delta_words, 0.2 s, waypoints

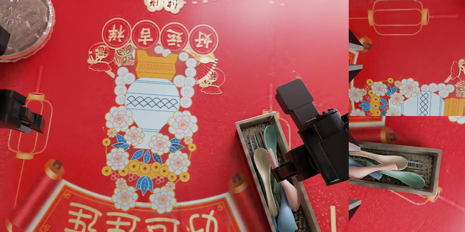R 240 729 115, 1 100 0, 92 -1 40, 70. L -272 689 188, 25 97 -2, 96 -25 -7, 21. Camera 851, 0 96 29, 100 0 0

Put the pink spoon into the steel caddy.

done
